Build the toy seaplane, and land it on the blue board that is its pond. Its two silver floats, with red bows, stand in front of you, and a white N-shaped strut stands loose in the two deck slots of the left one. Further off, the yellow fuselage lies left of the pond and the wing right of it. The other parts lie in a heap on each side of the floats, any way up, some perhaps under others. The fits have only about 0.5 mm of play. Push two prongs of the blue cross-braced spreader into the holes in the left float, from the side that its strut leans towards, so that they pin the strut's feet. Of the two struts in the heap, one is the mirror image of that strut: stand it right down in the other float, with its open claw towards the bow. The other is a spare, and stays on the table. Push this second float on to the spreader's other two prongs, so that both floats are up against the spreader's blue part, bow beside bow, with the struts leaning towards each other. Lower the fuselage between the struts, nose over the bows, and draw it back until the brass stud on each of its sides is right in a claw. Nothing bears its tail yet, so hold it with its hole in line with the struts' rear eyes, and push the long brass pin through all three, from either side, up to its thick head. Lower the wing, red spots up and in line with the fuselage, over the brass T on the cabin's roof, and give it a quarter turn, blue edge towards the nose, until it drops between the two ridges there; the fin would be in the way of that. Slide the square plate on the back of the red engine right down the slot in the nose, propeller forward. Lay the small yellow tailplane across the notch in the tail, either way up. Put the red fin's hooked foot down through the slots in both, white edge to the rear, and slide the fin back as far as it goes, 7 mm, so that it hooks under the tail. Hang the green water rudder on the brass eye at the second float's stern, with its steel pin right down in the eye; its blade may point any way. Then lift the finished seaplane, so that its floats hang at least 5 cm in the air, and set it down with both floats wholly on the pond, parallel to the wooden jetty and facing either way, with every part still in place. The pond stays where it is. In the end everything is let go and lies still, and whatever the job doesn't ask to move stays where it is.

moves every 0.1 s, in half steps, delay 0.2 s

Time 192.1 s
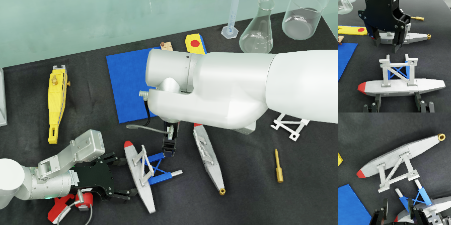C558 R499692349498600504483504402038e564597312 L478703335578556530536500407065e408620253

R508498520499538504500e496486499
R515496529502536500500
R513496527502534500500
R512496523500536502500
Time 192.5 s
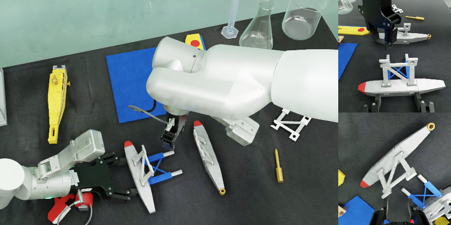C558 R501692353496600504456502410038e565599313 L478703335578556530536500407065e408620253

R512496523498536502500
R516496523498538502500e488482498
R514498521498538500500e486476497
R522496524501534496500
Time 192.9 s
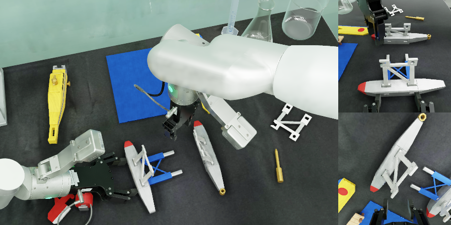C558 R503691357496600503434500425038e565599313 L478703335578556530536500407065e408620253

R520498522500534498500
R526502513498536498500
R531504510496536497500
R530506504498528498500
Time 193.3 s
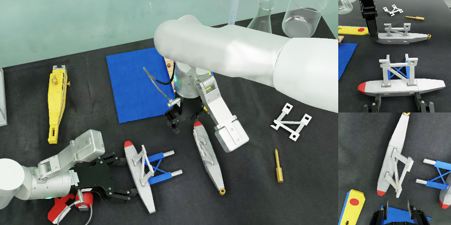C558 R506691360497600503416499445038e564597312 L478703335578556530536500407065e408620253

R526506501500520498500
R519506495498514498500
R517504497498514498500
R513504498498510498500
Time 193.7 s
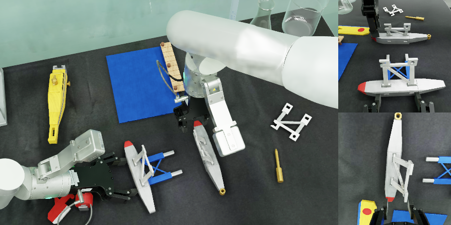C558 R511692360499600501408499462038e566596313 L478703335578556530536500407065e408620253

R513504496498508498500
R513506496500510500500
R513506496500508500500
R509502498
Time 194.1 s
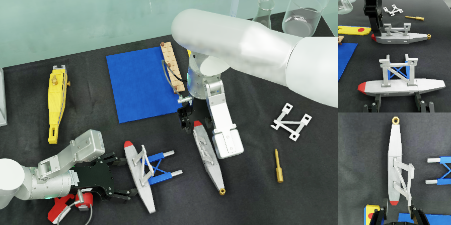C558 R513693359500600501405500469038e568596313 L478703335578556530536500407065e408620253

hold
hold
hold
R504506501
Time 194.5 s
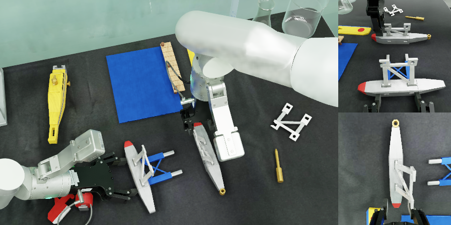C558 R514693359500600500404500471038e569596313 L478703335578556530536500407065e408620253

R502512500
R502510500
R502512500
R500514500
R500516500
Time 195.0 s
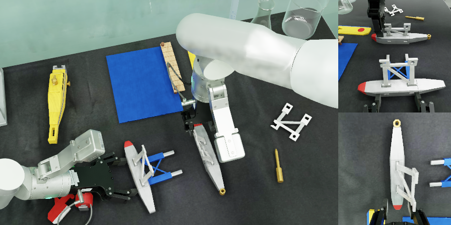C558 R515695359500600500404500472038e569596313 L478703335578556530536500407065e408620253

R498514500
R498514500
R498516500
R500518500
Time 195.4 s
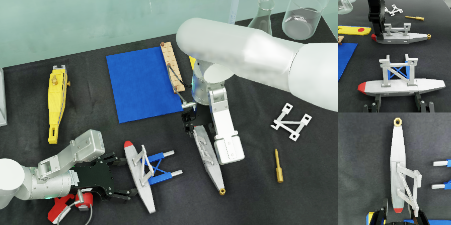C558 R515697359500600500404500472038e569598313 L478703335578556530536500407065e408620253

R500514500
R498514498
R498514500
R498514500
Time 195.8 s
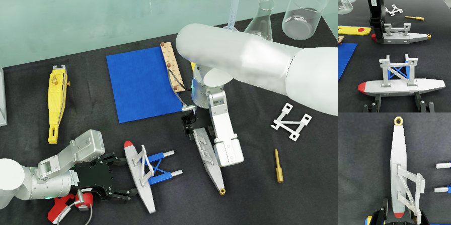C558 R515700359500600500404500472038e568599313 L478703335578556530536500407065e408620253

R500512500
R498512498
R498508498
R498504500
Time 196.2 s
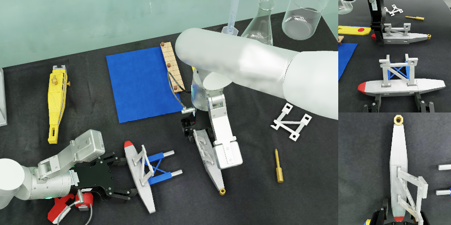C558 R515702359500600500404500472038e567601313 L478703335578556530536500407065e408620253

R498502500500500498461
R498502500500500498461
R498502500500500500474
R498502500500500500474
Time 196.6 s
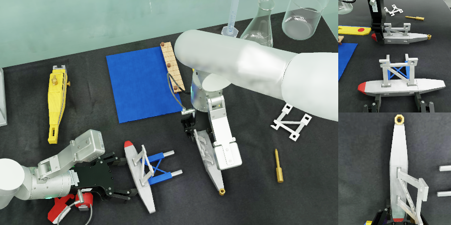C558 R515703359500600501404500472026e567602313 L478703335578556530536500407065e408620253

R500502500500500500474
R500496500
R500490498
R500486500
R499488504
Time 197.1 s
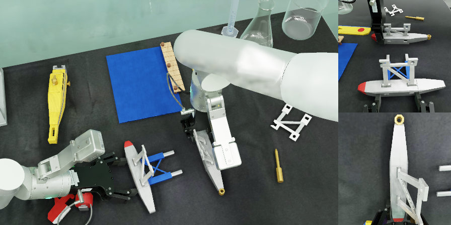C558 R515703359500600500404500472026e567601313 L478703335578556530536500407065e408620253

R500494502
hold
hold
R502496502
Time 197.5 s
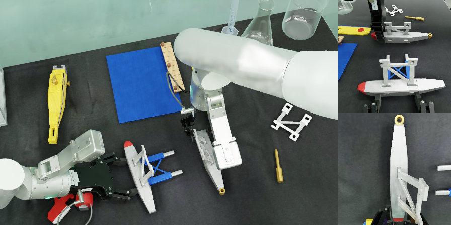C558 R515702359500600500404501472026e567601313 L478703335578556530536500407065e408620253

R502496502
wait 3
R490496498500498500490
R482492497500496500490 L498500500
R465494491500492502490
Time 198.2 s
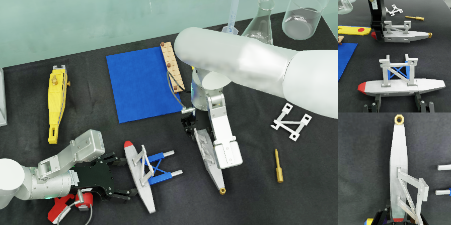C558 R515701359501600501404501472026e567600313 L478703335578556530536500407065e408620253

R459498490500492502490 L498500500
R463502491500494500490 L496500499
R477502494 L498500498
R481506494500496500490 L498502500
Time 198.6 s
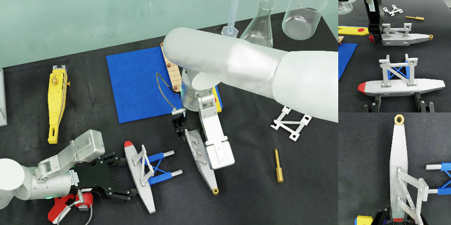C558 R509700358500600501405500468026e563601312 L478703335578555530535500406065e408620253

R483508495
R481508492500496500490
R483508493
R485508495500496502490e493518497
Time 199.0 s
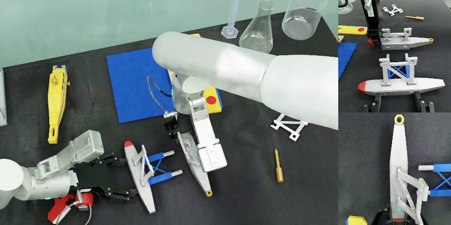C558 R506701357500600501406501466026e560602312 L477703334578556530536500407065e408620252

R489506496e496518497
R489506494
R494506499
R496504499
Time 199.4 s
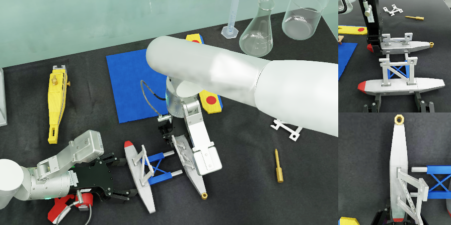C558 R503702356499600501407500464026e559604311 L477703334578555530536500407065e408620252

R496502497
R496500499
R496500497
hold
hold
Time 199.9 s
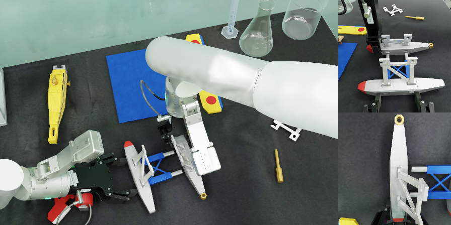C558 R503703356500600501407500464026e558605311 L478703334578555530536500407065e408620252

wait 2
R498502500
R496502499500498500490
R494502497
R493502497
R493502497
R493502497
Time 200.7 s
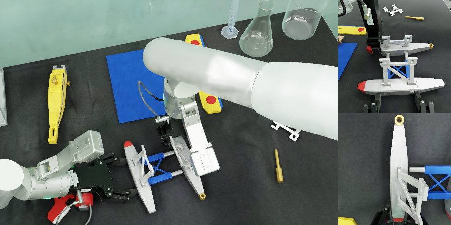C558 R502703356500600501407500463026e558605311 L478703334578555530536500407065e408620252

R491500496
R489500496
R489502496
R489502496
